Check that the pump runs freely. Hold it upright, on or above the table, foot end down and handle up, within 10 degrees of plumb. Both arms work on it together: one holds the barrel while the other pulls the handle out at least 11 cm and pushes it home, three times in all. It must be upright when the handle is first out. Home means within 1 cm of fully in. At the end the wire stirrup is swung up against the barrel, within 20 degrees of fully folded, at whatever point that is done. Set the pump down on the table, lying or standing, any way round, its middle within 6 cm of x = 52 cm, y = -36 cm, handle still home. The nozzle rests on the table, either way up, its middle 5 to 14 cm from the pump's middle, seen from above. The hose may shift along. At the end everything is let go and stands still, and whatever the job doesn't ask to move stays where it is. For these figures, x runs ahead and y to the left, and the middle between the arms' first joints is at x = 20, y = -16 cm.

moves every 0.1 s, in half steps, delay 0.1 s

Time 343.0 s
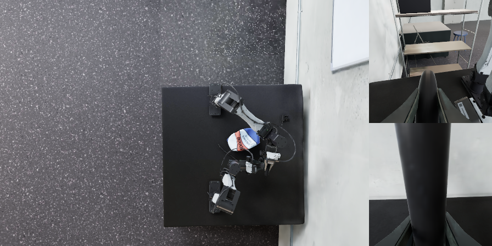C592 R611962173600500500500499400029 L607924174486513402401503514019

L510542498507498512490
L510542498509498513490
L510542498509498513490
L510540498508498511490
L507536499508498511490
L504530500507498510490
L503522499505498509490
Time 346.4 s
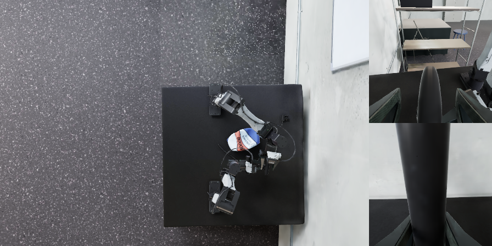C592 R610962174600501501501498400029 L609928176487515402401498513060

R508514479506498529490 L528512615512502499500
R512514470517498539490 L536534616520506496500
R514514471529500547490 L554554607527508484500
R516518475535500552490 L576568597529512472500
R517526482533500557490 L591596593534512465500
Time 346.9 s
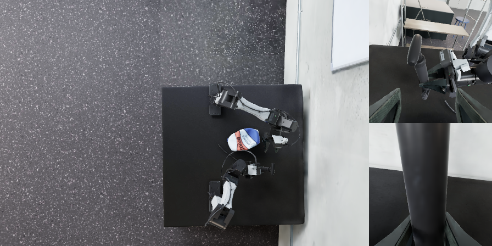C592 R611969164594533497502485401029 L616932203487534407402483508060

R515532483529500560490 L599612595538512462500
R513536486524498562490 L596618600542512467506
R511538485521496563490 L592618605548512474506
R509538485517494563490 L590624609551510480500
R509542486511492565490 L587628611553506485500
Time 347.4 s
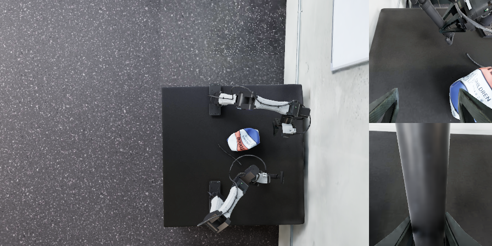C592 R614976154571570496501494400029 L635949223491560420400497509065

R507548486508488568490 L583630616554504492500
R506552483505486569490 L577630618555502499500
R506552483506486567490 L572628615555502501505
R508548484506484567490 L566626615554500503505
R506550483507484565490 L547606593545500508500
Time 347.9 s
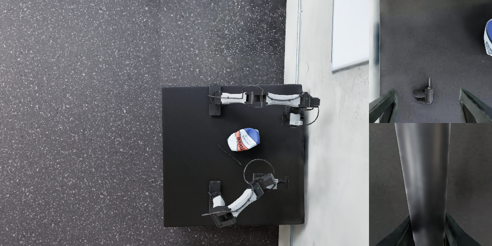C592 R615983147536593496501496400029 L651966242498581442401504509068

R507552481508484563490 L531588574535498510500
R505564489508486550490 L512564545522498510500
R503576495508486539490 L501548527512498512500
R494582499508488526490 L495540515505498513500
R492582503506490516490 L495540511503498512500
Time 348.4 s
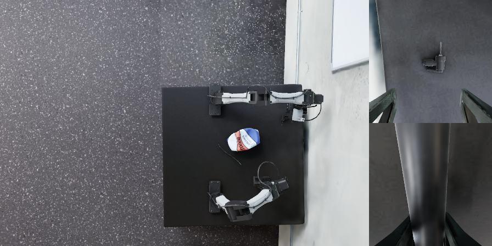C592 R617995141502600498505498400029 L658973251500590457401505510069

R491568500504492511490 L491542509502498514500
R474562490501494516490 L491542509501498516500
R470548484501494516490 L491536509500498513500
R475536484502496514490 L497522507501498507500
R476530489501496512516 L499504502
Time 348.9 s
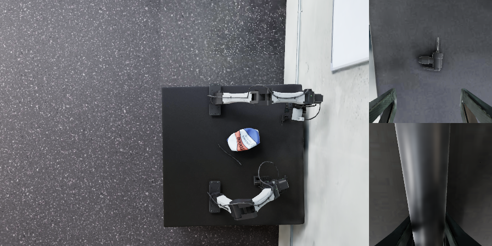C592 R619999141503600499506499400029 L657978253495590458400499509069

R477530493501496512516
R475530497501494512514
R471530495500494513500
R471530495500496513500
R471530495500496513500
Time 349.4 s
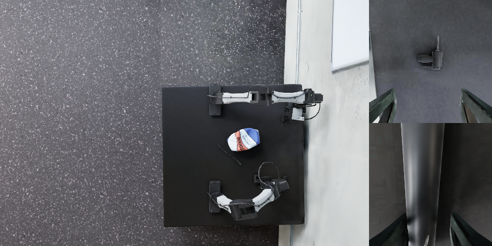C592 R619999140503600499507499400044 L657978253495591458400499509069

R476526495501496512500
R484518497500498509500
R492496498
R496476498
R498438495502500492500
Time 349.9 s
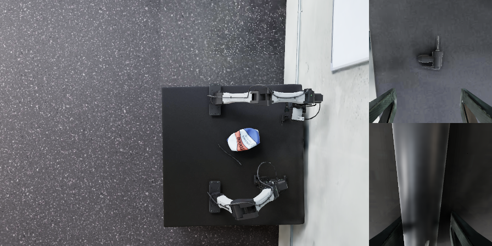C592 R616999140497600499509500400044 L657978253495591458400499509069

R505402489504500482500
R509364476507500457513
R510344465507500439513
R495350454505500434516
R489364448502500435510
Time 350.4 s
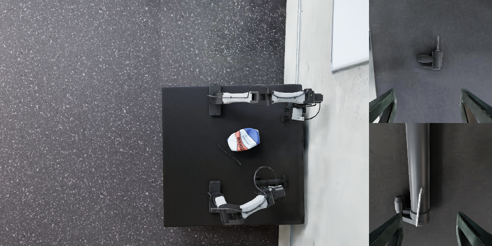C592 R614981135521598505509503400061 L657978253495591458400499509069

R489398453499500451509
R493424463497500463500
R497460479497500479500
R497482488496500489500
R500488491496500494500
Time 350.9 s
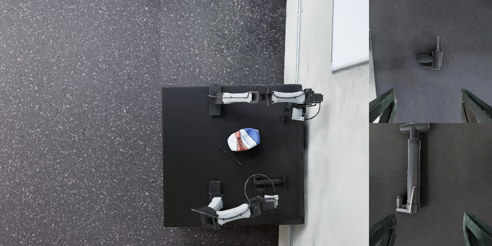C592 R613968130542590507509503400070 L657978253495591458400499509069

R502488492496502494500
R501488494496502494500
R501488494496502494500
R500488496498502495500
R502490496
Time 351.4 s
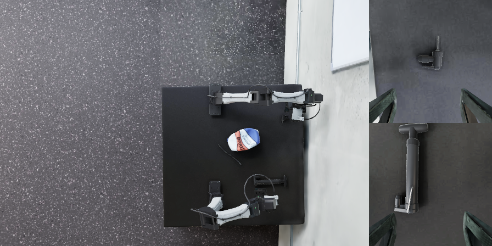C592 R612967129544590505509501400070 L657978253495591458400499509069

R501496498
hold
hold
hold
L498506495
L497512488
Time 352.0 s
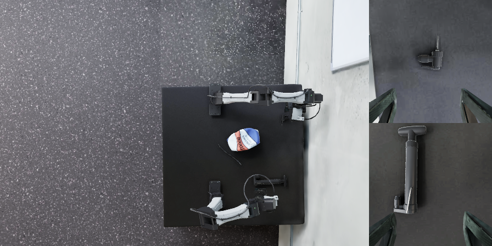C592 R613967128544589505509501400070 L656979253494590458400497509069

L496526471498502499505
L497530459499502497505
L491536443499504497506
L492534437498504495500
L493534448498502495500
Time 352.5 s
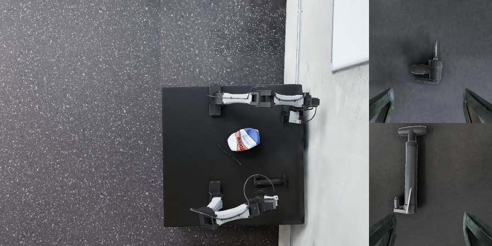C592 R613967128544589505509501400070 L655990248491590458401495510076

L497534459
L500532476
L501534483
L501522489
L502514490
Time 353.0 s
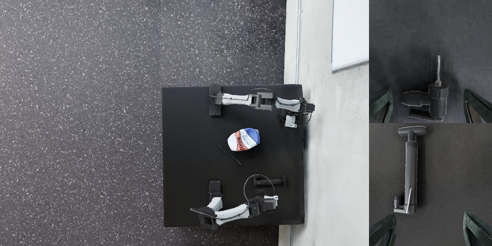C592 R613967128544589505509501400070 L654999242493591458401497510077

L502506490
L500506491
L497506492
L497506492
L497506492
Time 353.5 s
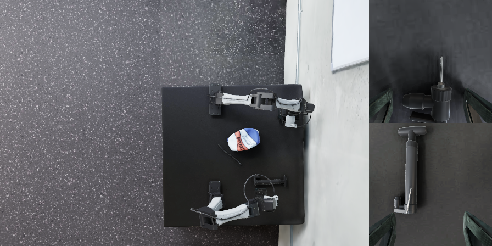C592 R613967128544589505509501400070 L655999242494590458401498510077

L496506494
L496504494
L496504494
L496504494
L495504496
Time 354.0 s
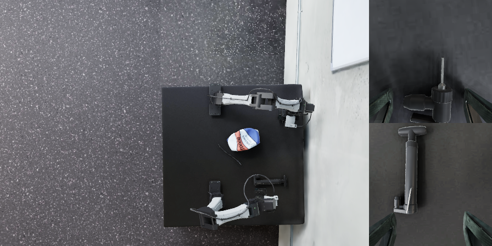C592 R613967128544589505509501400070 L655999241494590457401499510077

L496504498
L497504501
L497504501
L497504501
L497504501
L497504501
L497504501
L497504501
L497504501
L497504501
L497504501502502501460
L497504501502502501460
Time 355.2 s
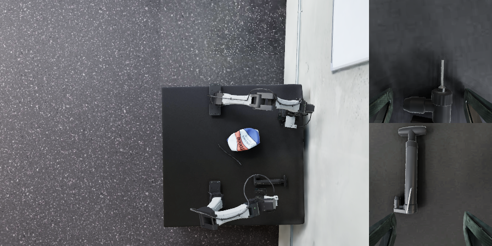C592 R613967128544589505509501400070 L655999241495590457401499511057

L499504502502502501460
L500502504500500500460
L500502504500500500460
L500502504502500501460
L501490503
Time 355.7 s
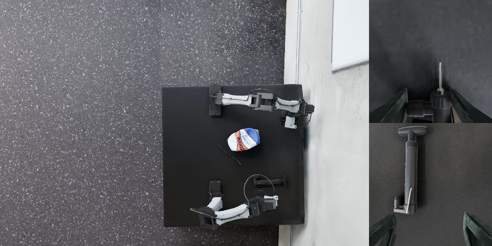C592 R613967128545589505509501400070 L655999240495590457401499511045

L499480502
L499460479
L501440456
L500432411499498493490
L504424378494496489490
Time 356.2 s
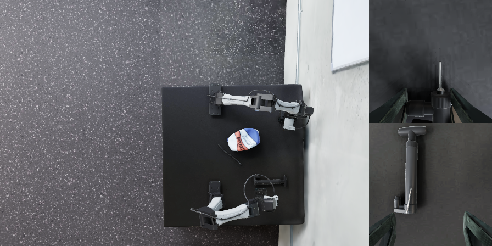C592 R613967128545589505509501400070 L650999237488591460401492512045

L505424357493490486490
L509422349492484483490
L514426348491478482490
L512430347490474484490
L513432345488472483490
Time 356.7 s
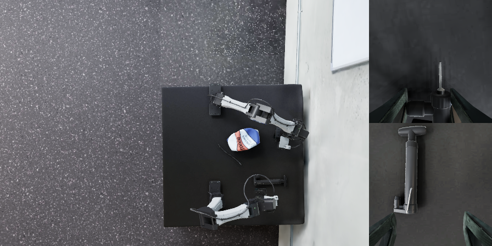C592 R613967128545589505509501400070 L644999209487592463401491512045

L511440344488470488490
L508456351491472491490
L508478360490474493490
L509502381491478496490
L511512397491482496490
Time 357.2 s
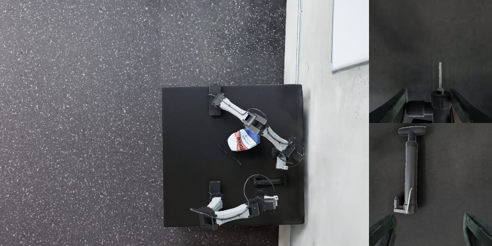C592 R613967128545589505509501400070 L639999177496592462400496501045

L518512418491486496490
L521508432490488493490
L519510456491492496490
L514514475495494497490
L511512485496496500490
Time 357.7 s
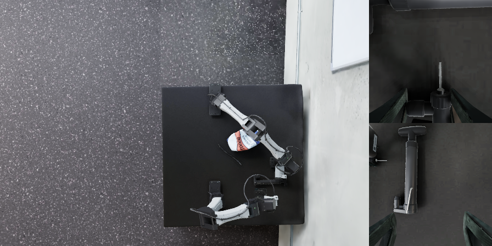C592 R613967128545589505509501400070 L640999167500592460400498497045

L510512489
L510512489496498500524
L510512489496498500524
L509512491496498500520
L510512493
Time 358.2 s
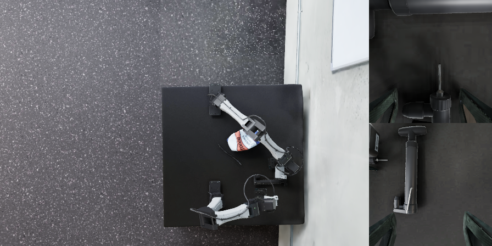C592 R613967128545589505509501400070 L640999166500591459400499496067

L506512496
L504512500
L502512501
L501510503
L498496504
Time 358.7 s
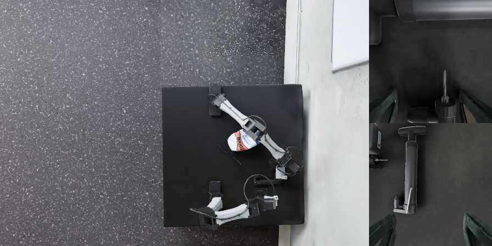C592 R613967128545589505509501400070 L641999165502590457400500496067

L497480505
L495438511498500504500
L493396514493500501500
L493352519480500495500
L492308523468500492500
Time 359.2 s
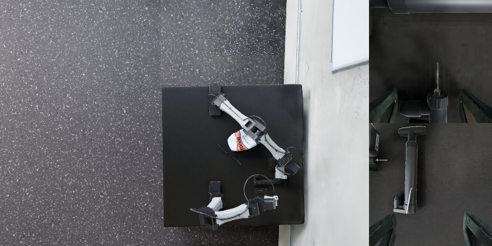C592 R613967128545589505509501400070 L638999167496592461400494496067

L496296522466500488500
L506298516463500485500
L503346508471502486500
L497392505480502491500
L496418503485502491500
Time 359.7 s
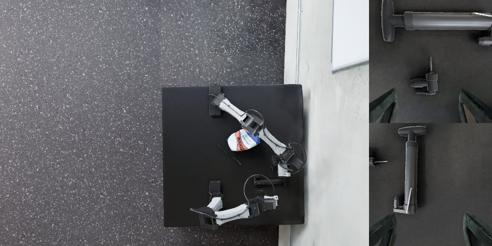C592 R613967128545589505509501400070 L637983170498588452400495495067

L501418503485502491500
L504414502485502489500
L504408500484502488500
L506410501484502486500
L504420500488502488500
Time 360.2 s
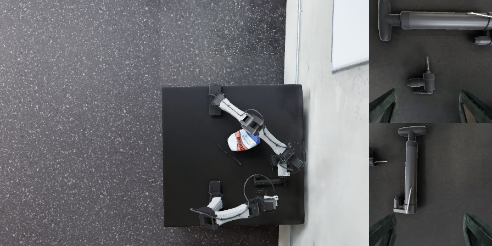C592 R613967128545589505509501400070 L637982171497587450400494495067

L502444501491502491500
L500474500495502496500
L500494500
hold
hold
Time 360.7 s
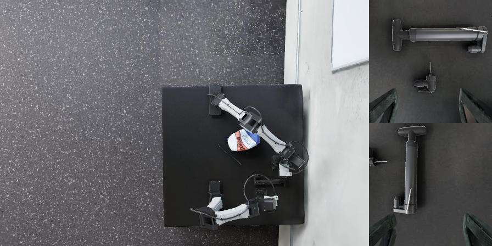C592 R613967128545589505509501400070 L637973171500584446400498495067

hold
hold
hold
hold
hold
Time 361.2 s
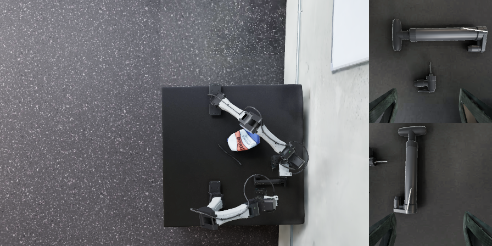C592 R613967128545589505509501400070 L637973171500584446400498496067

hold
hold
hold
hold
hold
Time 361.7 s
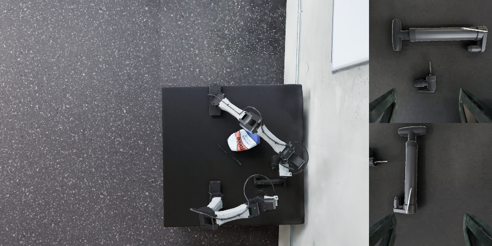C592 R613967128545589505509501400070 L637973171500584446400498496067

done
